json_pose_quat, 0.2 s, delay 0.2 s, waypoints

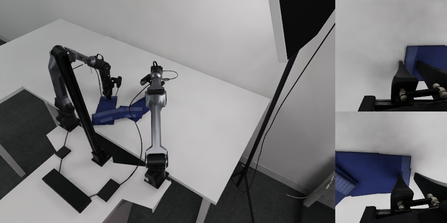R 431 24 18, 11 14 -98, 99 -14 9, 36. L 272 257 15, -1 -1 -100, -82 -58 2, 37. Camera -423 -622 1002, 58 37 -73, 55 -83 1
{"right": {"position": [0.431, 0.024, 0.018], "rotation": [0.017, -0.749, -0.656, -0.088], "gripper": 0.036}, "left": {"position": [0.272, 0.257, 0.015], "rotation": [0.008, 0.889, -0.459, -0.003], "gripper": 0.037}}

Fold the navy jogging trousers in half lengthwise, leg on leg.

{"right": {"position": [0.434, 0.021, 0.012], "rotation": [0.018, -0.753, -0.652, -0.089], "gripper": 0.034}, "left": {"position": [0.268, 0.263, 0.006], "rotation": [0.005, 0.888, -0.460, -0.011]}}
